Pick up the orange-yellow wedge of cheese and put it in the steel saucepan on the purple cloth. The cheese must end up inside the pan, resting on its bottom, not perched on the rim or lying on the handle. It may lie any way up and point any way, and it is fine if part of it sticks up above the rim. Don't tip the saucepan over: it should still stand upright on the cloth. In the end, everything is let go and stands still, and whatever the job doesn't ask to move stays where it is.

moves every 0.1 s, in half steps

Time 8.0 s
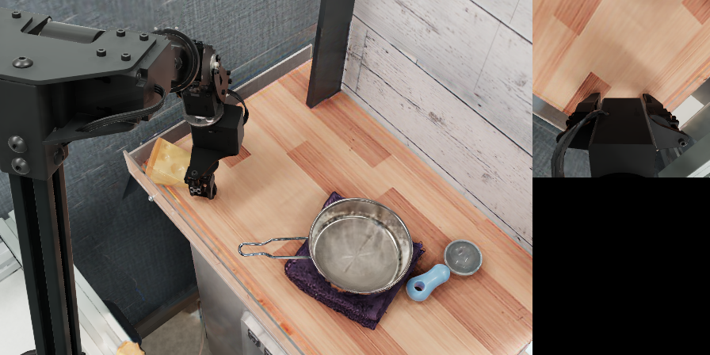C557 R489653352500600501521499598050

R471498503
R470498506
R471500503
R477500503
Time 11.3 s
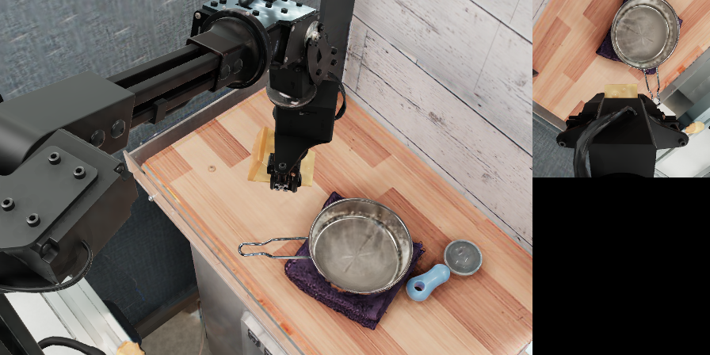C557 R512627335501600500515500599038

R603526435502510499490
R588540445501510502490
R571550452500510504490
R544544469499508503490
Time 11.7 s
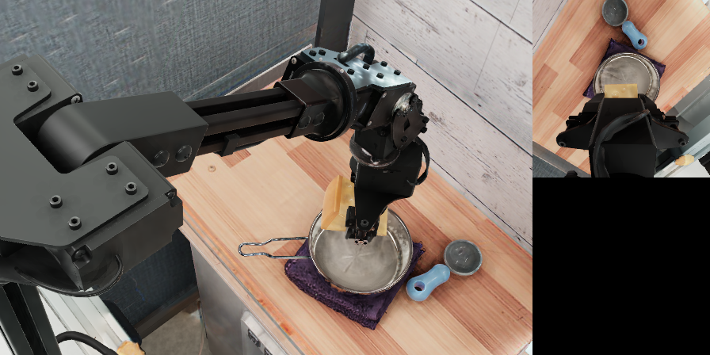C557 R527633326502600501518498598038

R523534482499506503490
R511520491
R506512493
R505506496
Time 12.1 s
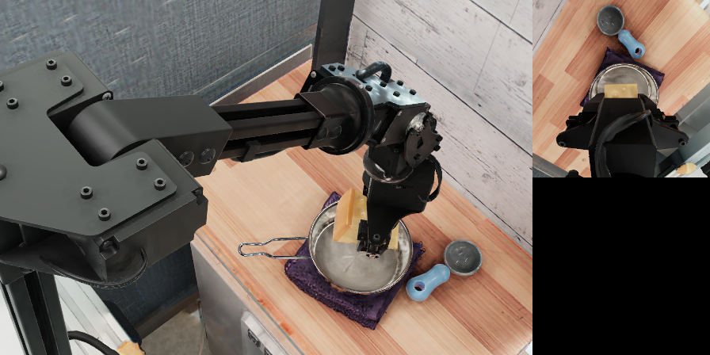C557 R529636325502600501519499598038

R505504496
R503506497
R503504497
hold
hold
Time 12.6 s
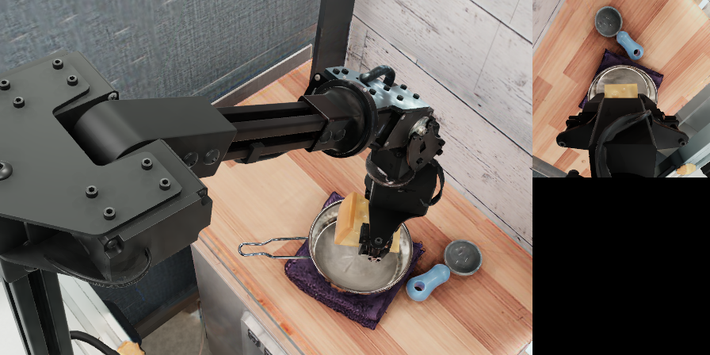C557 R529637325501600501519499598038

hold
R497516499
R494534496
R494544496
R497546499
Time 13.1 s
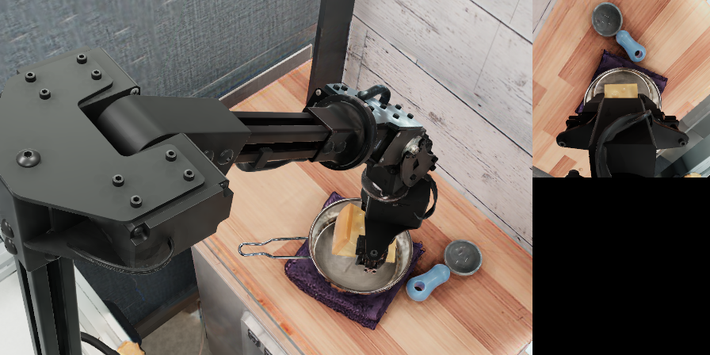C557 R529643325502600502519498598038

R497538499
R497530497
R497520499
R497512499
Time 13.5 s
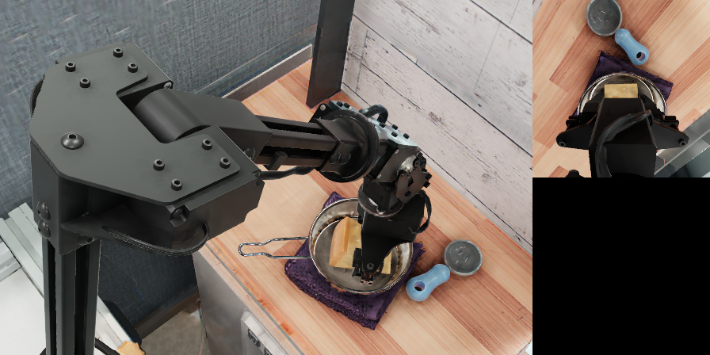C557 R529648325501600502519498598038

R497508499
R499502498
hold
hold
R498500501498502501514
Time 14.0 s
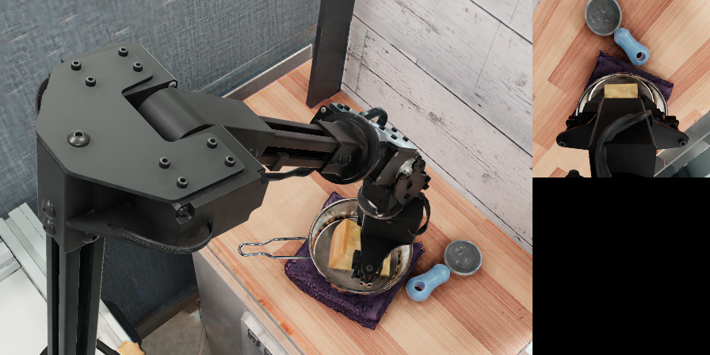C557 R529648325501600501519498598038

R499500498498502501511
R500500500500500500509
hold
hold
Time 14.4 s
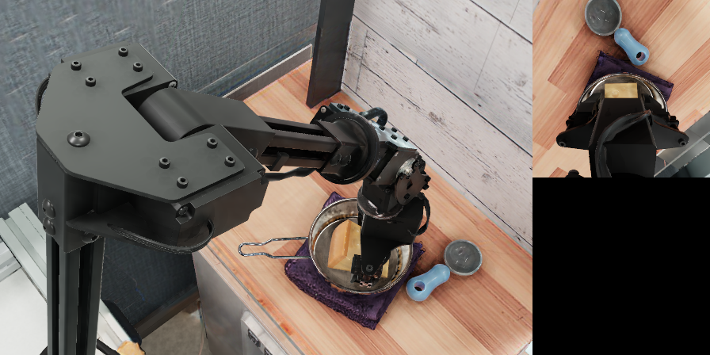C557 R529648325501600501519498598047

hold
R500478500
R499458498
R500430500
R498410501
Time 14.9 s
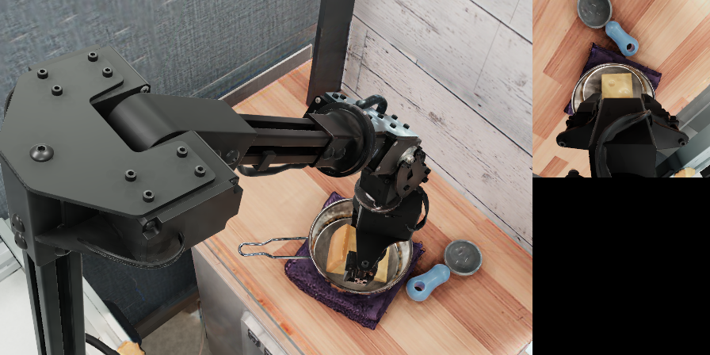C557 R527642323497600498519503598047

R497410499504500494500
R491422495505500496500
R489446494505500496500
R491464495505500496500
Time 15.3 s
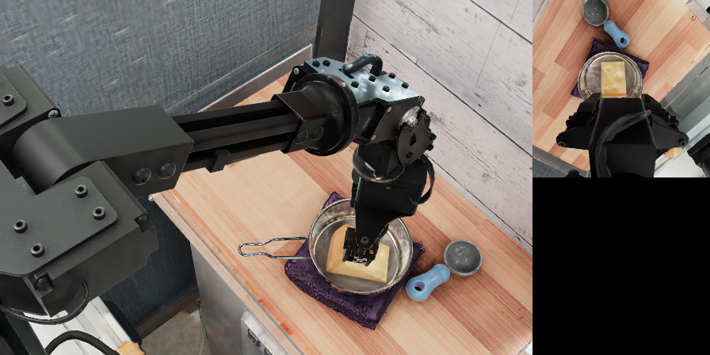C557 R525630321499600499520501598047

R495480498
R498490501
R499492503
R499492503
R499494503
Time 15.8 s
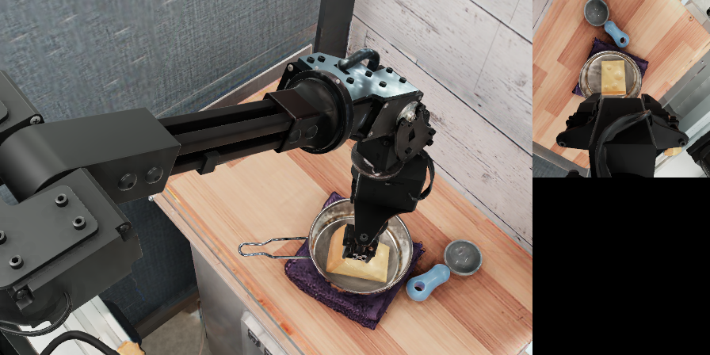C557 R525629321500600499520501598047

R501492502
R501494502
hold
hold
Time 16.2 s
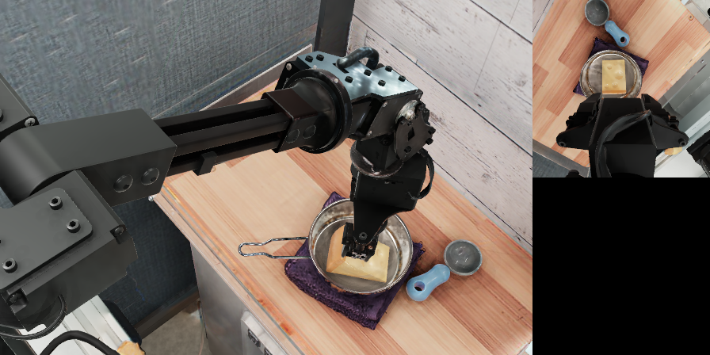C557 R525628321500600500520500598047

hold
hold
hold
hold
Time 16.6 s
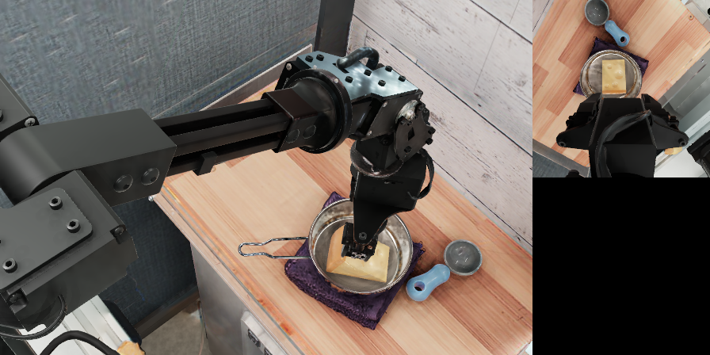C557 R525628321500600500520500598047

hold
hold
hold
hold
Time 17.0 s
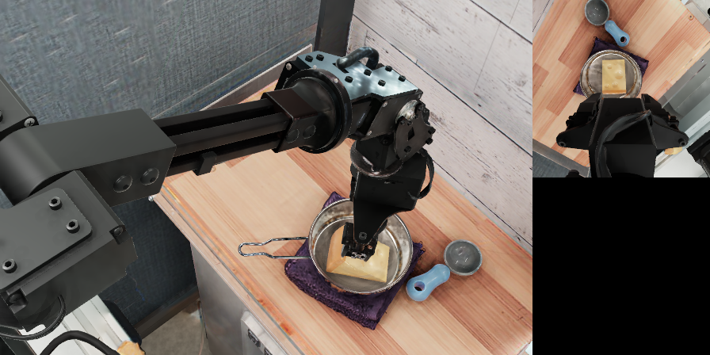C557 R525628321500600500520500598047

hold
hold
hold
hold
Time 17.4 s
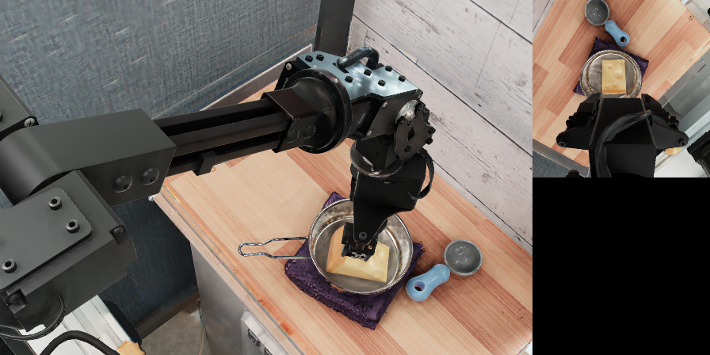C557 R525628321500600500520500598047

done
